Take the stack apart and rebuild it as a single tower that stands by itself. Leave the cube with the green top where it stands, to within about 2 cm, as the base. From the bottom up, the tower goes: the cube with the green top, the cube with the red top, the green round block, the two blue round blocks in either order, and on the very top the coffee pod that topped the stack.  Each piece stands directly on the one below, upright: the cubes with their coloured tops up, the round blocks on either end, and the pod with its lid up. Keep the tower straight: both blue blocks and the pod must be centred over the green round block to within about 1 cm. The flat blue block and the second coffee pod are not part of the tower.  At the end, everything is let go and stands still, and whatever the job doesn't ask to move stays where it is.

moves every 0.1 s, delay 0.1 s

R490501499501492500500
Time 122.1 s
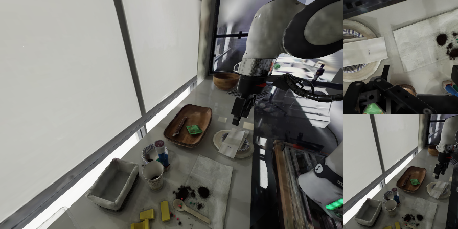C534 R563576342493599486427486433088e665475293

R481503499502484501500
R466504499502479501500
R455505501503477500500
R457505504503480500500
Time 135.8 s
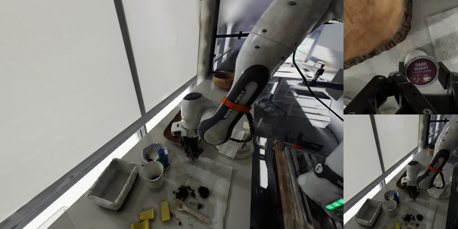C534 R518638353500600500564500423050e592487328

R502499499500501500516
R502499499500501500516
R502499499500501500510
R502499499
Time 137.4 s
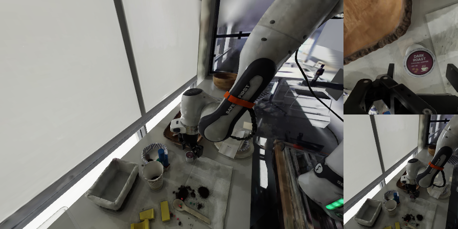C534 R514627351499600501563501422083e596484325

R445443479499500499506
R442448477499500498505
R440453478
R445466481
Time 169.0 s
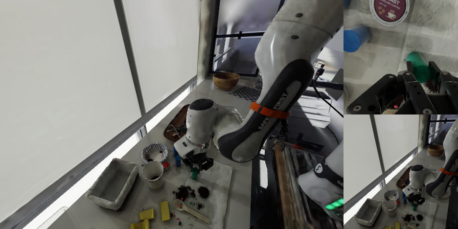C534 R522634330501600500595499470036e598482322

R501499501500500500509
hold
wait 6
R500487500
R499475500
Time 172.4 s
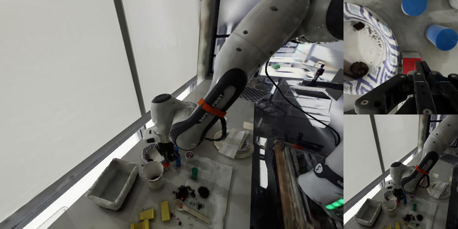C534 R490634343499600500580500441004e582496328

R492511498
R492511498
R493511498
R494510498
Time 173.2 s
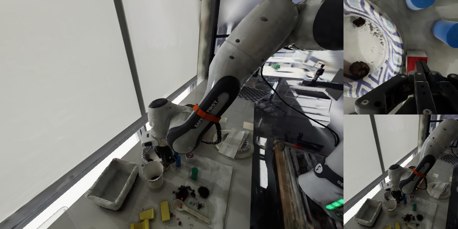C534 R487638342500600500580500440004e579500328

R502497500
R502497500
R502497499
R502498499
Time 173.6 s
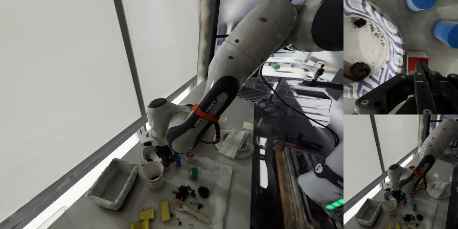C534 R487638343501600500580499441004e579500328

R502498499
R502498499
R502498499
R502498499
R503500499
R503502499
R503504499
R503506499
R503506499
R502505499
R501505499
R501504499
R501504499
R501504499
R500504499
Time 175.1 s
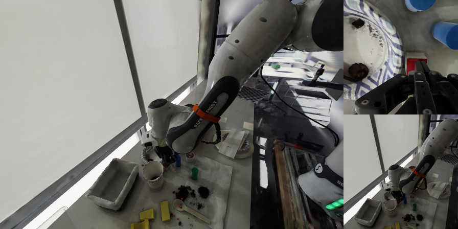C534 R488638342501600500580499441004e579500328

R500503500
R499503500
R498503500
R498502500
R498502500
R498502500
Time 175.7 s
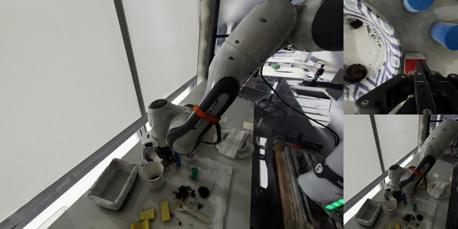C534 R488638342501600500580499440004e579500328

R499502500
R499502500
R500502500
R500502500
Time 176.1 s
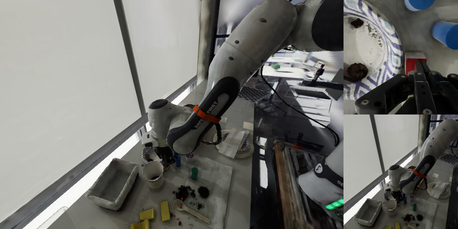C534 R488638342500600500580500440004e579500328

R500502500
R503501499
R506500497
R509500496
R512500494
R515500493
R518499491
R520499490
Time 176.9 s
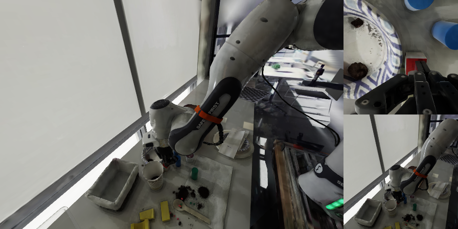C534 R488638342499600500580501440004e580499328

R522499490
R523499490
R523499490
R523499491
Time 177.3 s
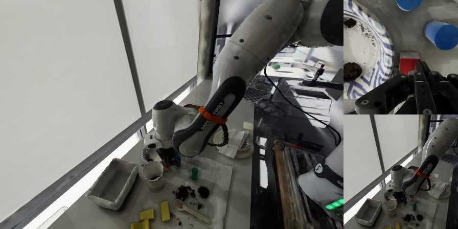C534 R491638340499600500580501440004e581497327

R523499491
R520498493
R515497496
R510494499
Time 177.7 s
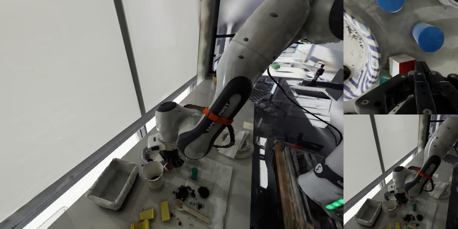C534 R496640337501600500580499441004e582496327

R504489500
R498484503
R494480504
R491478506
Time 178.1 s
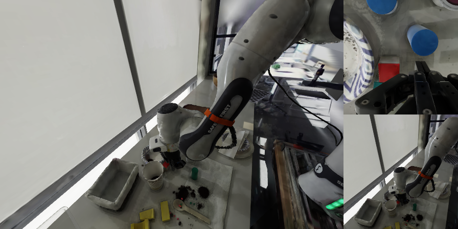C534 R496640337501600500580499441004e582496327

R488477507
R492479506500500500540
R496482505500500499540
R500485503500500498538
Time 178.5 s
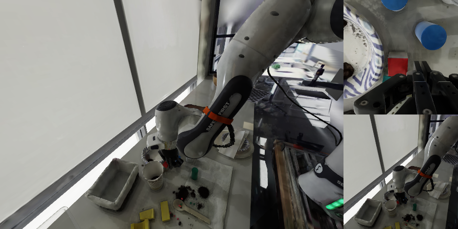C534 R493638338498600500580502440016e582496326

R501486503500500498529
R502486503500500498521
R502486503500500498512
R502487502
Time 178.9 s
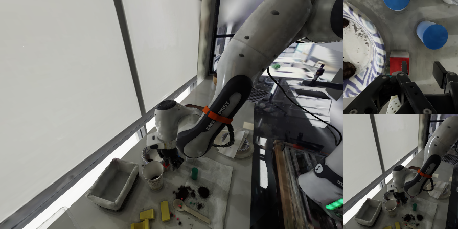C534 R493637339499600501580501440046e582495326

R502490501
R501494499
R501499498
R501502498
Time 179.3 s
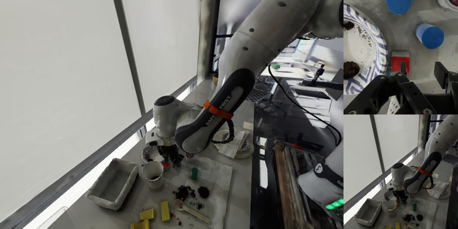C534 R493633339500600501580501440046e584494326

R500503498
R500503499
R500503499
R500503499
R500503499
R500503499
R500503499
R500503500
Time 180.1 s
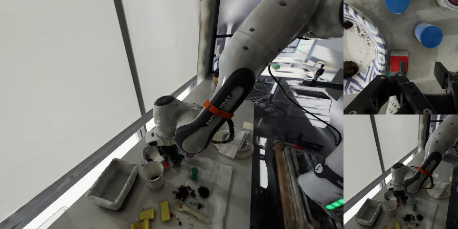C534 R494634339500600501580500440046e584494326

hold
hold
hold
R498499500
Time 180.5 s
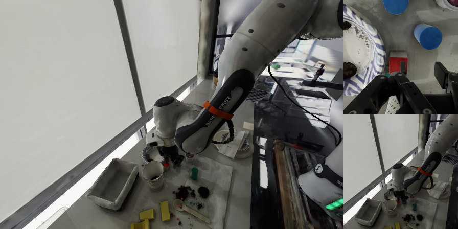C534 R494634339501600500580500440046e583494326

R498499499
R498499499
R498499500
R498499500
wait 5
R494501504500500500479
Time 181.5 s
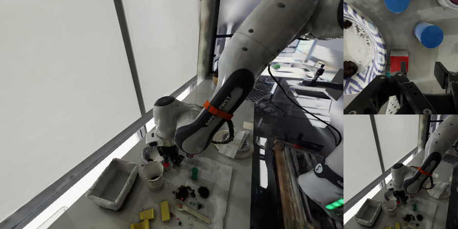C534 R493634339500600500580500440044e583494326

R489502507500500500479
R487503508500500500483
R486505509500500499476
R487507508499500498484
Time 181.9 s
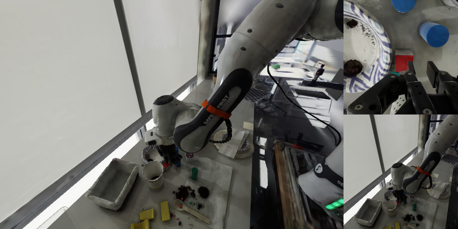C534 R491634341499600500580501440024e583495327

R489508507499500498485
R490508507500500497495
R494507505
R495507504500500497500
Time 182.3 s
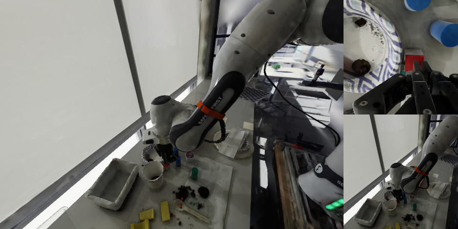C534 R487635342498600500580502440009e581497328

R496509504500500497500
R498508504500500497500
R499507503500500497500
R500505503500500497500
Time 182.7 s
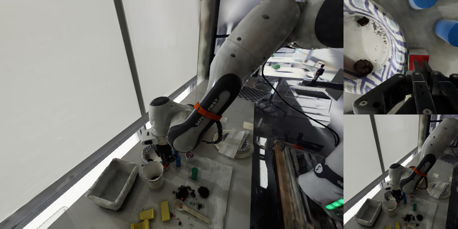C534 R486637343498600500580502440009e580499329

R500503502500500497500
R500502502501500497500
R501502502
R500501501
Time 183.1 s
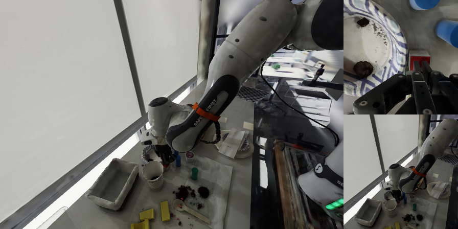C534 R486637343499600499580500440009e579500329

R501501501
hold
hold
hold
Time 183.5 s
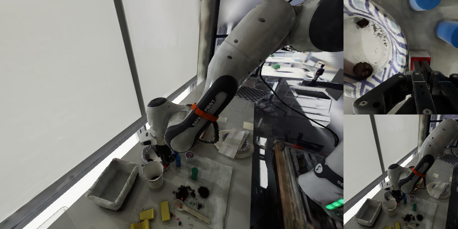C534 R486638343500600500580499440009e579500329

hold
hold
hold
hold
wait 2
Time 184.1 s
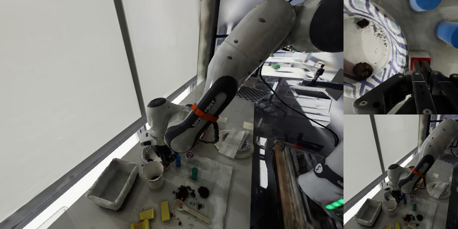C534 R486638343501600500580500441009e579500329

hold
R500502500
R500504500
R500506500
R499508500
R501507499
R501506498
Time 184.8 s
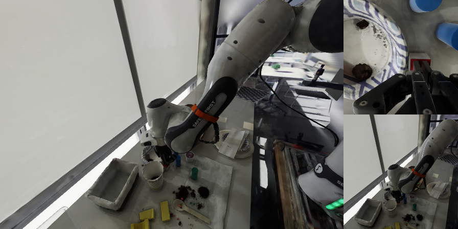C534 R487638344501600500580499441009e578500329

R504504496
R506504495
R508504494
R511504493
R513504491
R515503491
R514503491
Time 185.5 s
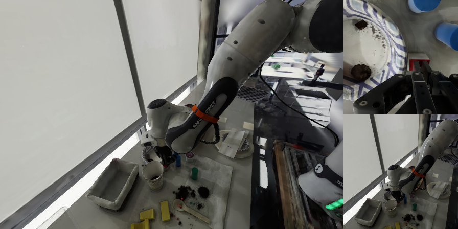C534 R487638343501600501580499440009e579500328

R513504493
R511504494
R510504495
R509503495
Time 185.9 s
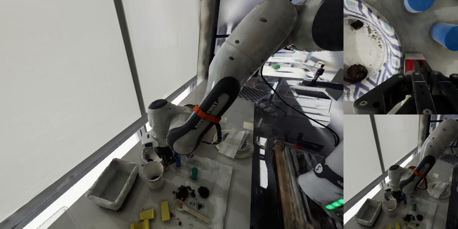C534 R488638342501600501580499441009e579500328

R509503495
R509503495
R508503496
R505503498
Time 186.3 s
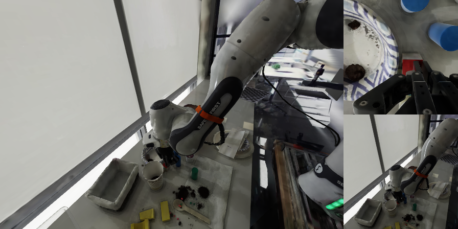C534 R490638341500600501580500440009e580499328

R503503499
R501503500
R500503500
R499503501
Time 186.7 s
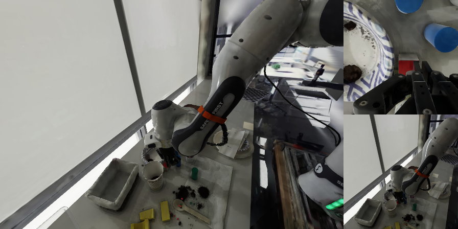C534 R491638341500600501580500440010e580498328

R499503501
R499503501
R499503500
R499503500
R499503501
R499503501
R499503501
R499500501498500500505
R499497501498501501505
R498496501494501503517
R497495501491501506514
R496496502489500508522
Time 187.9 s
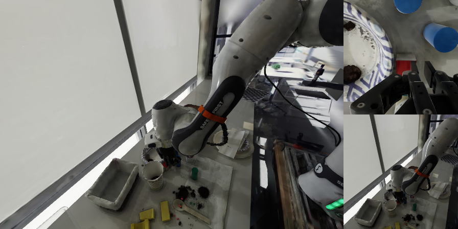C534 R491638341499600498579499439026e581498329

R494496503488499510513
R493497503490499509512
R492498503493499507505
R490499501495499506500
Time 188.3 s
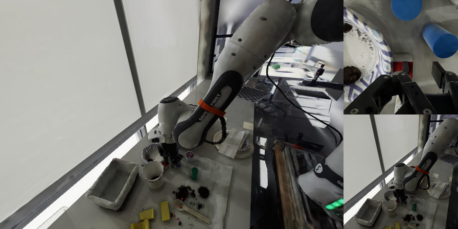C534 R492639342494599489579498439040e583498334

R489499499497499505500
R489499498497499504500
R489499498497498504500
R490499499497498504500
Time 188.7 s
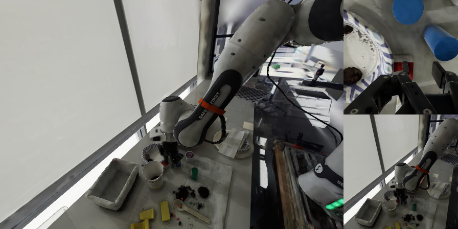C534 R492639342493599488579498438040e584498335

R490499499498499504500
R490499499498499504500
R491499499498499503500
R493499500
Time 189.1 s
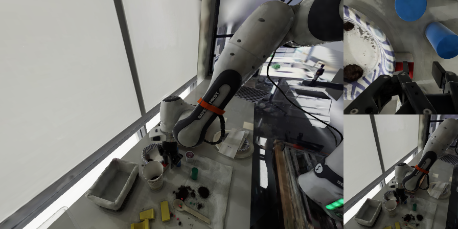C534 R490639342491599487579499439040e584498335

R494499500
R494499500
R495499500
R495499501
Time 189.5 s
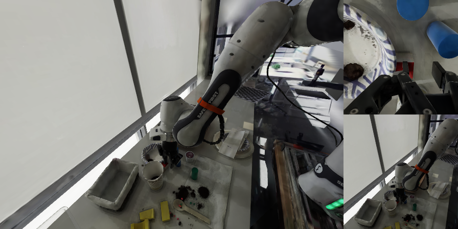C534 R490639342490599486579499439040e584498336

R496499501
R497499501
hold
hold
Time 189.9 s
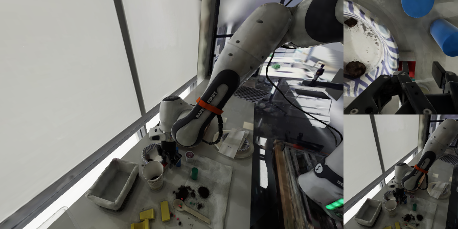C534 R489639342489598486580500439040e583499336

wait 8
R502497500
R502494500
R501492500
R501491499
R498491496
R496491492
R495493491
R495496491
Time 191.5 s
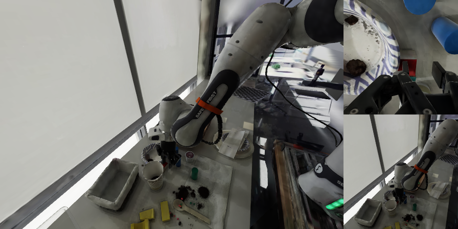C534 R488638341489598486580500440040e583499336

R496500494
R497503496
R498502497
R499503498
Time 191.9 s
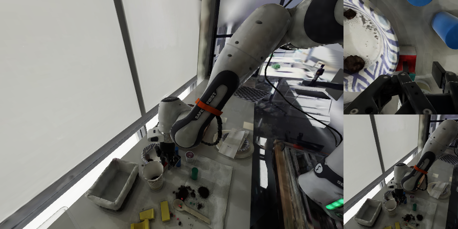C534 R487639340489598485580500440040e583499336

R499506498
R500506497
R500506497
R501506497501501499494
R501506497501501499494
R502506496501501499488
R503506496501501499492
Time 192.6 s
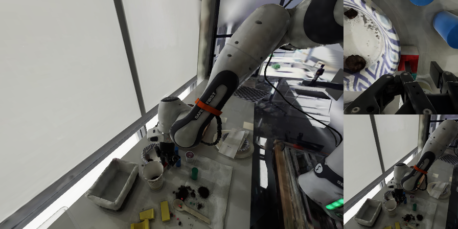C534 R487638340489598485580500440032e583499336

R504506496501501499488
R505507495501501498493
R506507495501501498495
R506507495
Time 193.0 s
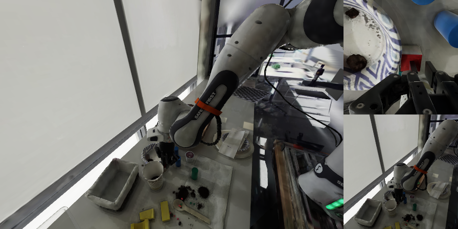C534 R487638340488598485580501440019e583499336

R506507495
R506507495
R506507495
R506507495
R506507495
R506507495
R506507495
R506507496
R506507496
R506507496
R506507496
R510507494
R513507492
R517507490
R520507488
R521507488
R523507487
R525507487
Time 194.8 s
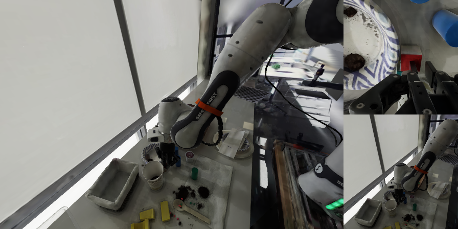C534 R488638339488598486580501440019e583499335

R525507488
R525507488
R525507489
R523507490
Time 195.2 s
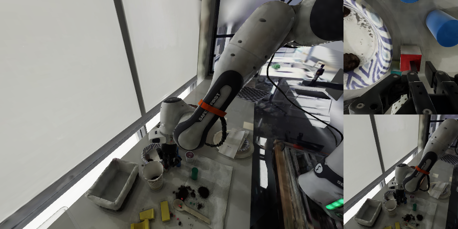C534 R489638338488598486580501441019e584498335

R521507491
R520507492
R518507493
R518507493
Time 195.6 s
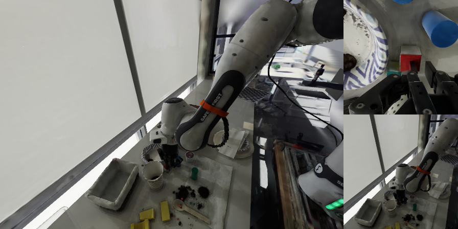C534 R491638337488598486581501441019e584497334

R518507493
R518507493
R518507493
R518507493
R518507493
R518507493
R518507493
R518507493
R518507493
R519505494
R521504494
R521503494
R521502495
R520500495
R519499496
R517497497
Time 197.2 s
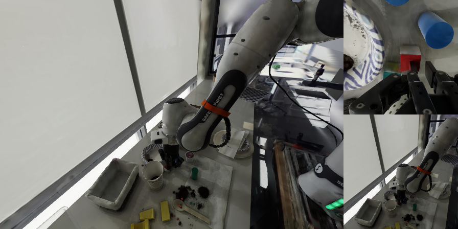C534 R492638337489598486581501441019e585496334

R515494498
R511492500
R509489502
R506489504500502499513
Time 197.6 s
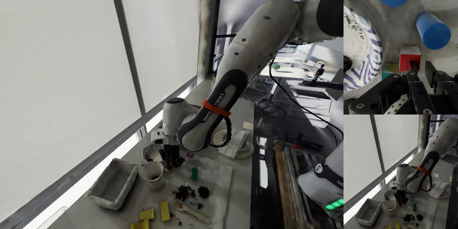C534 R492638337489598486581501441021e585496334

R503488506500502499513
R501488508500502499510
R500488506
R497489506500501499513
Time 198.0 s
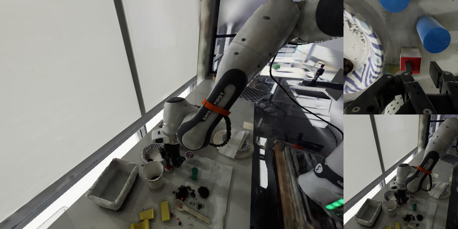C534 R493638338489598486580500440034e585496335

R495491506500501499513
R494492506500501499510
R495494505
R496496504
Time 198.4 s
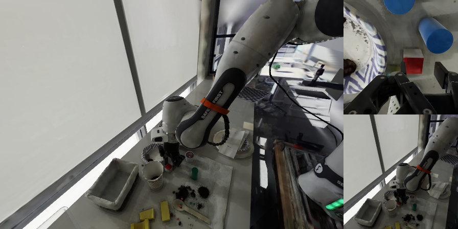C534 R492638339490598486580500440046e585497335

R497496504
R498495504
R498493504
R498492504
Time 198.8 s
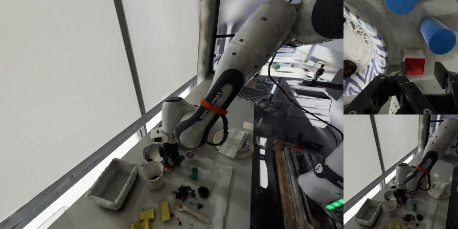C534 R492638339490598486580499440046e584497335

R498492504
R499493503
R500494502
R501495501
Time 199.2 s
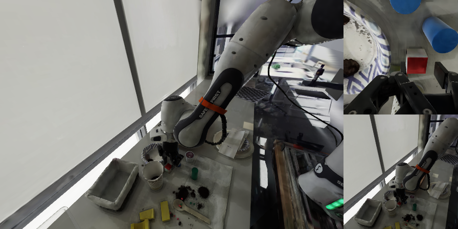C534 R491637340490598486580499439046e584497335

R502496500
R503497500
R503497500
R503498500
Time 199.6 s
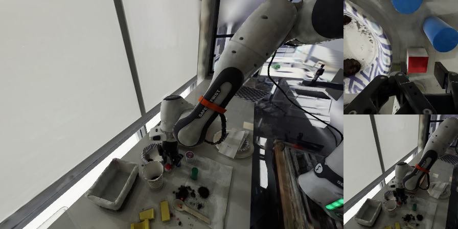C534 R490637340490598486579499439046e585497335

R503499500
R503500499
R503500499
R503500499
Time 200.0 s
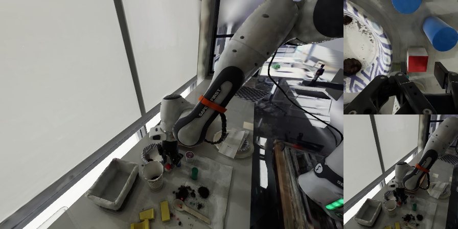C534 R491636340490599486579499439046e585496335

R502500500
hold
hold
hold
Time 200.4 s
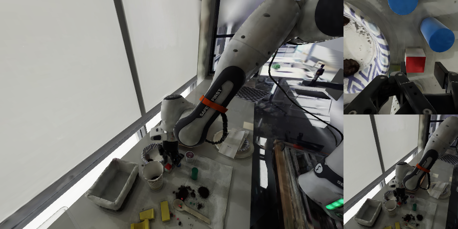C534 R492636340491599486579499439046e585496335

hold
R497503502
R495506502
R495509502
R494512502
R494513501
